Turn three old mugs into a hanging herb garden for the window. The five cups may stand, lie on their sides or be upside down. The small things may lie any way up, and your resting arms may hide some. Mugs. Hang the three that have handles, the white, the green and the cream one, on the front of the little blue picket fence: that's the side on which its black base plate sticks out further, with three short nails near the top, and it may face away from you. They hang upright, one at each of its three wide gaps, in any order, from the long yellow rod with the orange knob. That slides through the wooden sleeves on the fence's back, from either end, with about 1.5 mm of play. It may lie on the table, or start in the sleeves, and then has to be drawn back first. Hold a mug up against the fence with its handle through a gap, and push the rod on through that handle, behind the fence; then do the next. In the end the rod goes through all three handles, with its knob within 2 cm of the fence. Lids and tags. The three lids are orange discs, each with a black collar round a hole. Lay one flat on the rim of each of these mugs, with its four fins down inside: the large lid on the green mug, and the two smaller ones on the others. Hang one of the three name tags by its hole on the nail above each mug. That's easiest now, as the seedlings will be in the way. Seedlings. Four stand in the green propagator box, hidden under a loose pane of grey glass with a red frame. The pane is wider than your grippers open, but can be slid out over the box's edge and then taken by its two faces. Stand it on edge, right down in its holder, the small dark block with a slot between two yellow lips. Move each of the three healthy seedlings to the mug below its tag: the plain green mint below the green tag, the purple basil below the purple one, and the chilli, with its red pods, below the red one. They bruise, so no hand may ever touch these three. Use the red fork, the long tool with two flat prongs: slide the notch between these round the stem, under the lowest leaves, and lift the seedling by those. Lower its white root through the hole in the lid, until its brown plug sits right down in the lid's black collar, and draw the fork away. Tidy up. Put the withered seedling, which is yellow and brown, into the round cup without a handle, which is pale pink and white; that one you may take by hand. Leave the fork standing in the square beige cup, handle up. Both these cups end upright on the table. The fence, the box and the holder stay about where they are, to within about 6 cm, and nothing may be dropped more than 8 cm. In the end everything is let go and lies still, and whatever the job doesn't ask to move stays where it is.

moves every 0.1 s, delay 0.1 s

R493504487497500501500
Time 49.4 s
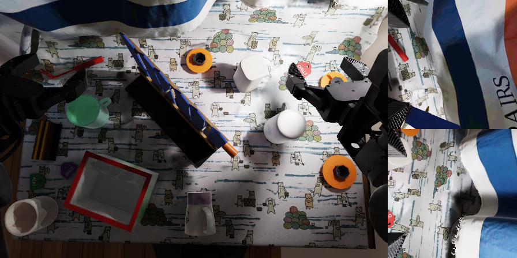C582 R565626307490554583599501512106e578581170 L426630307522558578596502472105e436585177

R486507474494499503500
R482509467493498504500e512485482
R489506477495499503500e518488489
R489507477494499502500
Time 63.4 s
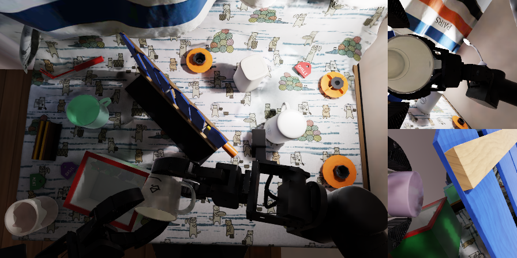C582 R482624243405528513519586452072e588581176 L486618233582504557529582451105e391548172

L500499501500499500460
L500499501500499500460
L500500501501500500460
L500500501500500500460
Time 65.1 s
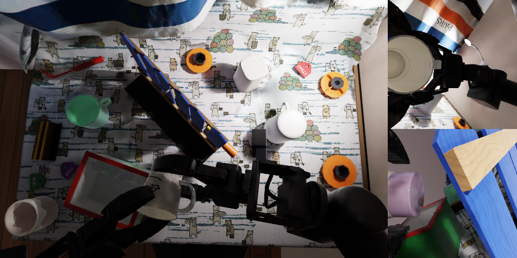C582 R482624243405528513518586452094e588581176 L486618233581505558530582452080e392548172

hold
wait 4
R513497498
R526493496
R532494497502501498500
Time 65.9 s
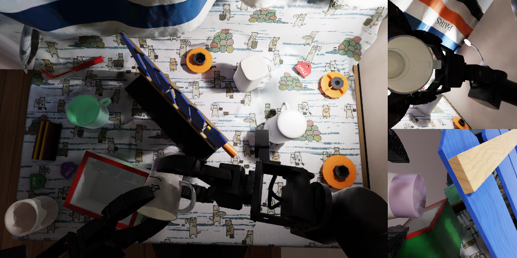C582 R485623243405527513518586452094e590579175 L486618233582504558530582452080e392548172

R529493498504502498500
R519495501508506496500
R512498503512510494500
R507495503513512495500
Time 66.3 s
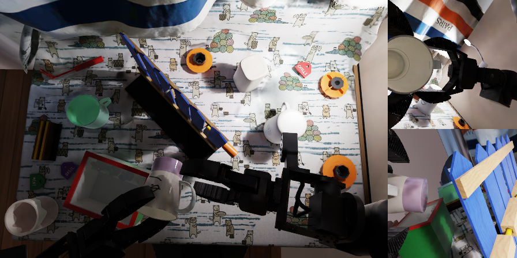C582 R494621243408530524519590461094e594572167 L486618233582504558530582452080e392548172

R507496503514512494500
R508497503514511493500
R508497501514509493500
R510499499515507492500
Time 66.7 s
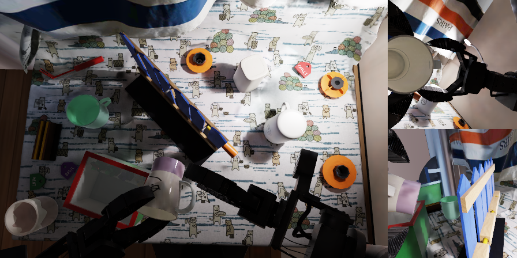C582 R498620245416531544524595479094e589562154 L486618233582504558530582452080e392548172

R512500498515506491500
R513501497514503491500
R513501496514501490500
R514503497515499489500
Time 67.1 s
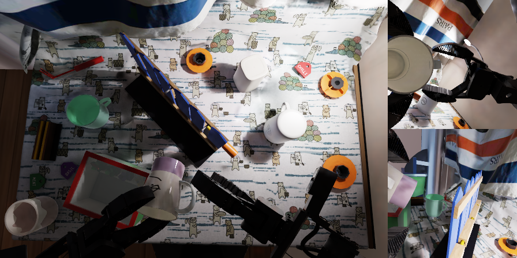C582 R503621245423532555538593500094e587555148 L486618233582504558530582452080e392548172

R513503498515497490500e510490498
R514504500515497490500e510494501
R514504500515497489500
R513505501515497489500
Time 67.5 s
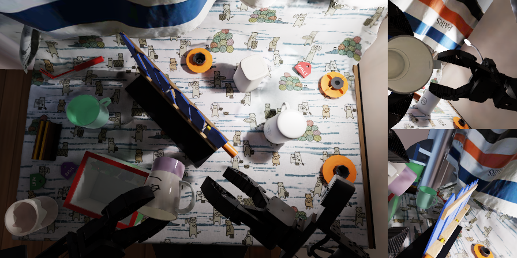C582 R509621246425530560551583522094e590552147 L486618233582504558530582452080e392548172

R513505503515497489500
R513505505514497488460 L504508505493497500490
R513505506514497488460 L507515510486493501490
R512505506514497487460 L510517511484491500490
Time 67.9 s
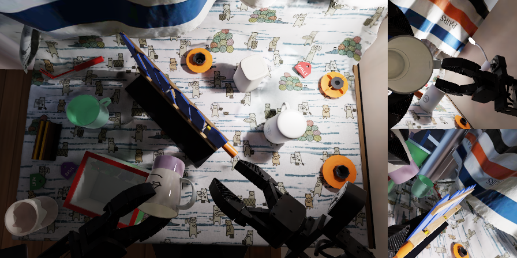C582 R514623247427529562561569539080e590551147 L487620235580509560531579447080e393548171

R512507507513497486475 L510517510484491500490
R510507506512498485489 L509517510484491500490
R510508505511498484495 L508515511484491499490
R508508501510498484500 L508516509484492498490
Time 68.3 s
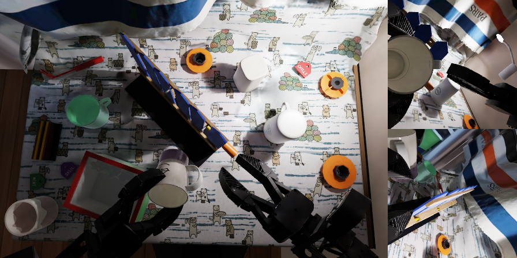C582 R518625250431532565572545553047e591551147 L490627240571524566538565434080e398550166

R509508497509499484500 L508515509484492498490
R510508494509499484500 L507515510484491498490
R511508494509500484500 L507514510484491498490
R513507501509499484500 L505515510484492498490
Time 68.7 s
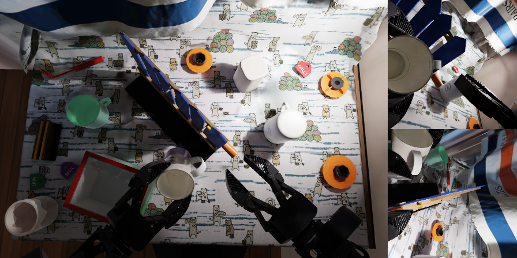C582 R522628249439538569578518560046e590550146 L492635244564539567549547426080e404553161

R515506507509498484500 L504515512484492498490
R513505518506495484500 L503515513483492497490
R508505525502493484500 L503514514484492497490
R503505522496494485500 L502515517484492497490
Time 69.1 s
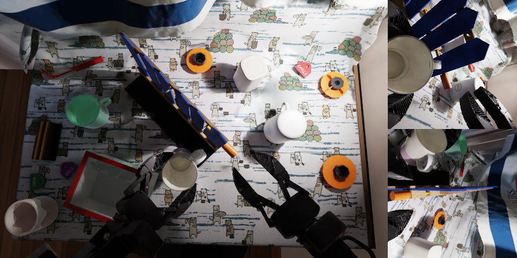C582 R527633253445548568575492566046e591551147 L494643249557555561560523423080e411557159

R499507513491495487500 L501516518484493497490
R499505504487498490500 L501516520484493497490
R502502500487500492500 L501514519486493497490
R501498500492500496500 L501507514492496498490
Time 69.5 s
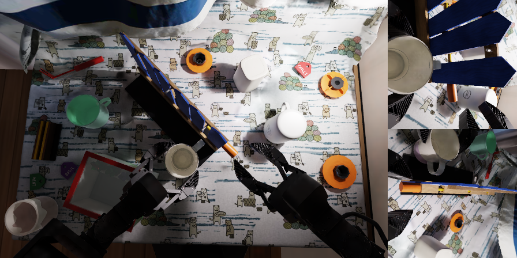C582 R529637254453569555571493570046e591556150 L494650255554566552568502427080e418564159

R501498505490498500500 L500502507497499499490
R503502507485497502500
R503497516485496505500
R503498517485496506500
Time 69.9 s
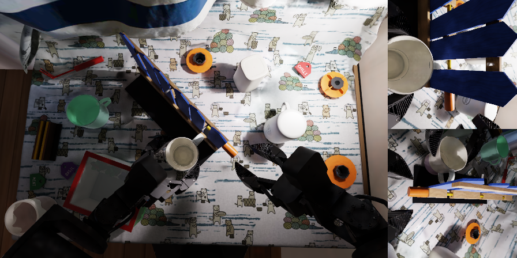C582 R529638254447577536567512573046e591565158 L494650257554567551569500427080e420566160

R504499517486498506500
R502501514486498508500
R503504511485500509500
R505505510485501508500
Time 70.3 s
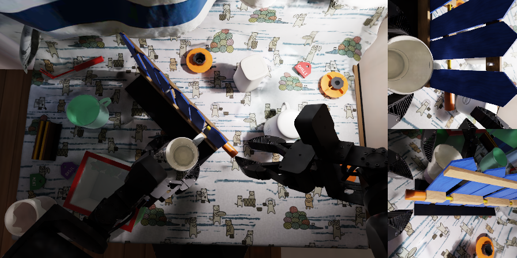C582 R529639256437576515562537570046e592577173 L494650257554567551569500427080e420566160

R504504508485502508500
R504503506485502509500
R505502504485503510500
R507503503485503510500
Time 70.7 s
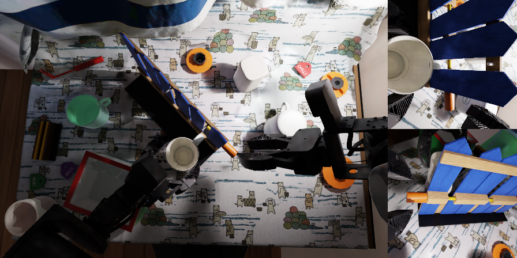C582 R529640257426568499555561557046e593582184 L494650257554567551569500427080e420566160

R505503504492502506500
R505502505
R501500502
hold
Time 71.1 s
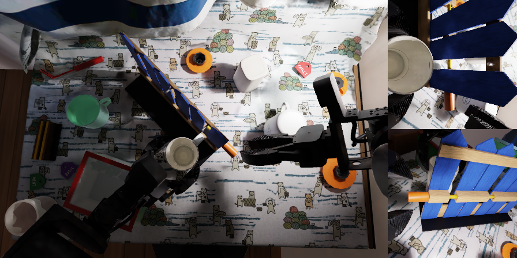C582 R530641257423563496553568551046e593584188 L494650257554567551569500427080e420566160

hold
R496504501500500499495
R492509501500500499495
R488510500
R488511500
R489510500
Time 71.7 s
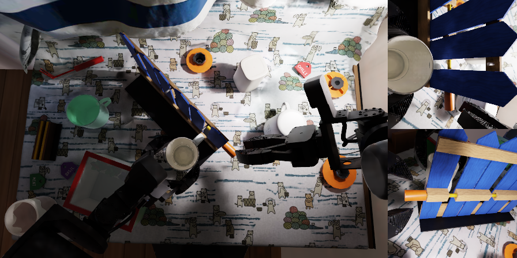C582 R526644257423564496554567551042e591585188 L494650257554567551569500427080e420566160

R491508499
R493506500
R495504501
R496504501
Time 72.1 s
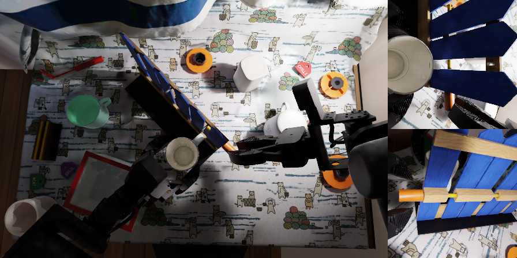C582 R524647257423564496553567551042e589585188 L494650257554567551569500427080e420566160

R495504501
R494505500
R494505500
R496504500
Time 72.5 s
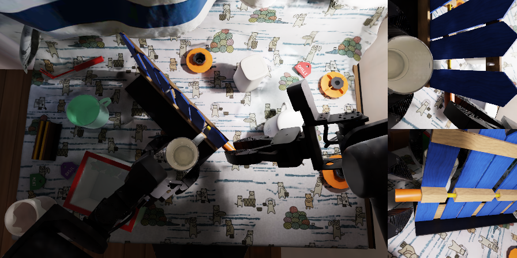C582 R522649257423564496553567551042e587586188 L494650257554567551569500427080e420566160

R498502501
hold
R500500501500500500460
R500500501500500500460
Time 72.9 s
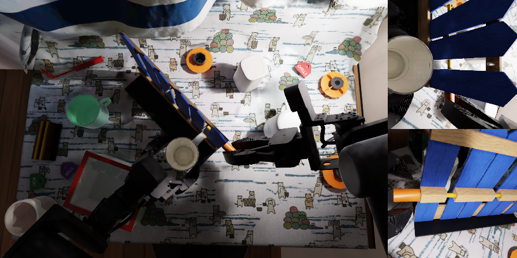C582 R521649257423564496553567551032e587586189 L494650257554567551569500427080e420566160

R500500501500500500469
R500500500500500500481
R500500500500500500481
R500500500500500500481
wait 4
R504500495502500498490
R509500491504500495490
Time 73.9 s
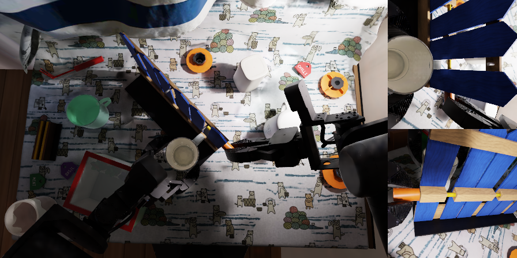C582 R521649257424564496554567551020e587586188 L494650257554567551569500427081e420566160

R512500488505500494490
R512499488505500495490
R511499488505500496490
R509500490504500496490
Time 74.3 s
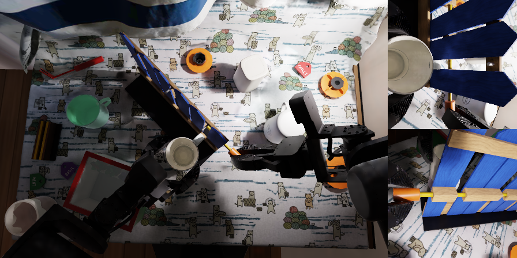C582 R526649253429570502559558556020e589582180 L494650257554567551569500427081e420566160

R507500491503500496490
R504499495
R504499496501500499490
R505500495502500498490
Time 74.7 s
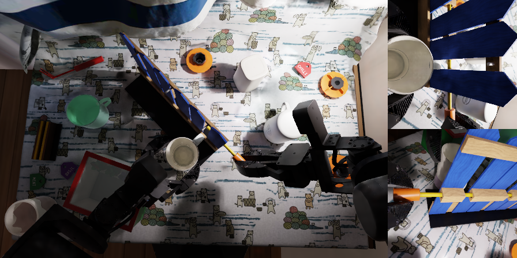C582 R528649250431573504561555558020e590580176 L494650257554567551569500427081e420566160

R506500494503500497490
R506500494502500497490
R505499496
R503499498
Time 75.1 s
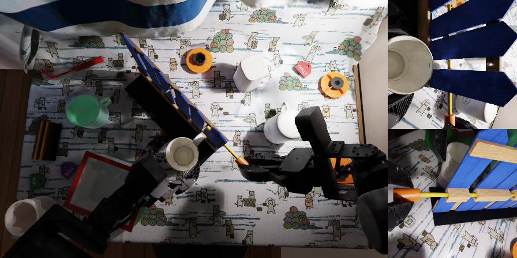C582 R530649248434575506562551559020e590578173 L494650257554567551569500427081e420566160

hold
hold
hold
hold
R509500491505500496490
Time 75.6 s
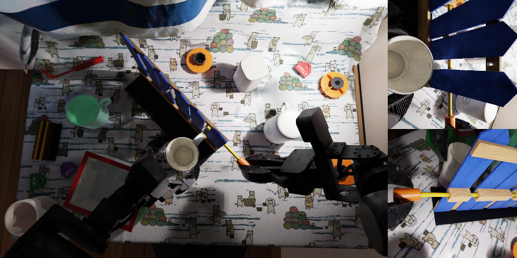C582 R530649248434575506563551559020e591575170 L494650257554567551569500427081e420566160

R518501482509500491490
R522501474509500490490
R521501473508500490490
R522501473508500490490
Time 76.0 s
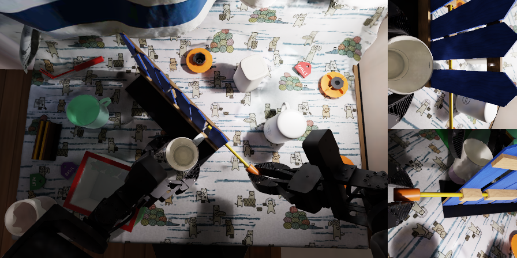C582 R538649241445582517568532565020e592565158 L494650257554567551569500427081e420566160

R521500473508500490490
R522501472508500490490
R522501472508500490490
R522502471508500489490
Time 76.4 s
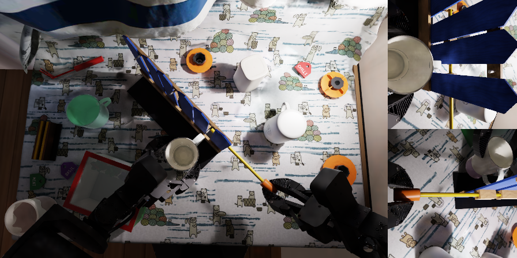C582 R546648234456585528571515569020e593550148 L494650257554567551569500427081e420566160

R521502471508500490490
R521502471507500490490
R522502471508500490490
R522502471508500490490
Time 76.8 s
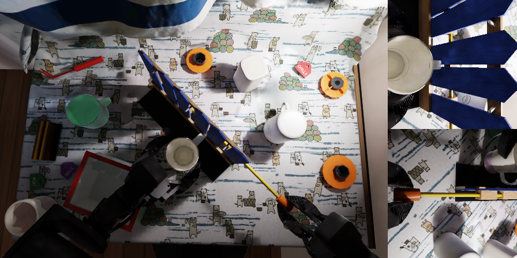C582 R556648224470586542572491569020e592532140 L494650257554567551569500427081e420566160

R522502471508500490490
R522502472508500490490
R522502472508501490490
R521502474507501490490
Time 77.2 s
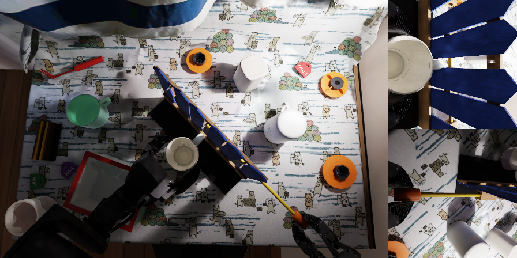C582 R564648215483582554569471566020e590523138 L494650257554567551569500427081e420566160

R518502477506500492490
R513502481504500494490e503495501
R511502484503500495490
R509502487503500496490
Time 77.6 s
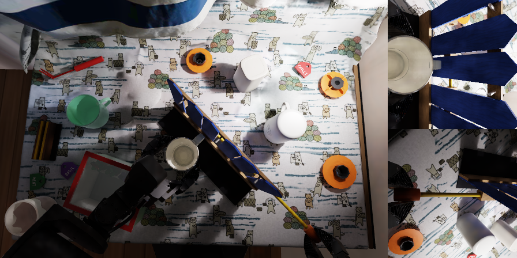C582 R570648209490579561566460563020e590520138 L494650257554567551569500427081e420566160

R507502488502500496490
R504502492
R503502492501500498490
R505502491502500498490
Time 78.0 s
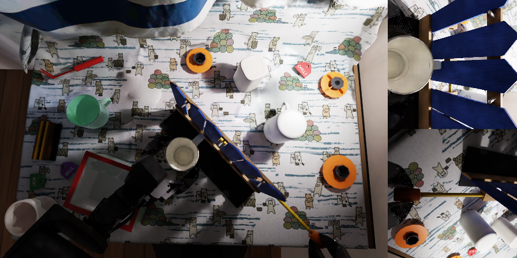C582 R572648206493577564564454562020e590519138 L494650257554567551569500427081e420566160

R506502491501500498490
R506502492501500497490
R505502493501500497490
R503502494e505501502
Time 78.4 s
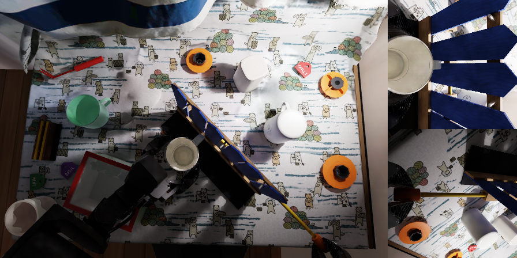C582 R574648204496575566563451560020e590519138 L494650257554567551569500427081e420566160

R502502497e506501502
R500502498
R499502497
R499502497
